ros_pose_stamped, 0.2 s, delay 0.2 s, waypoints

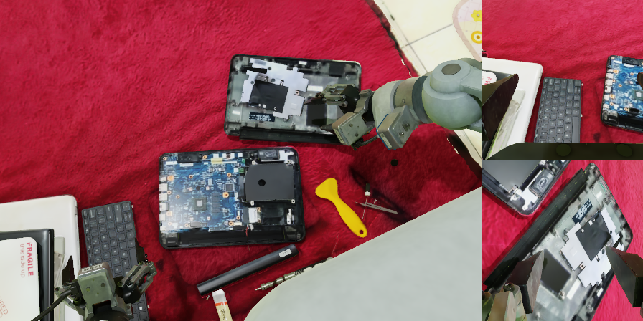R 385 -235 103, 42 47 -78, 79 23 57, 59. L 302 198 226, 80 -14 -58, -16 -99 1, 101. Camera 101 56 1192, 23 -11 -97, -43 -90 0
right_pose: {position: {x: 0.3846, y: -0.2346, z: 0.1030}, orientation: {x: 0.525, y: 0.783, z: 0.331, w: 0.046}}
right_gripper: {position: 0.0586}
left_pose: {position: {x: 0.3015, y: 0.1983, z: 0.2262}, orientation: {x: 0.886, y: -0.071, z: 0.457, w: 0.041}}
left_gripper: {position: 0.1014}

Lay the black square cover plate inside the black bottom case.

right_pose: {position: {x: 0.3322, y: -0.1665, z: 0.0915}, orientation: {x: 0.680, y: 0.681, z: 0.268, w: -0.040}}
right_gripper: {position: 0.0813}
